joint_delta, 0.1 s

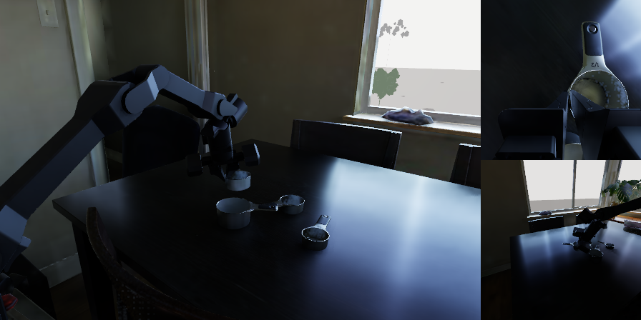R joints 11 148 124 -40 -10 -37, 582 140 76, 40 25 -88, 73 -66 14, 3. Camera -13 -424 405, 72 62 -32, 65 -76 0

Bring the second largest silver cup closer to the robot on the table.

R496491517454497460497
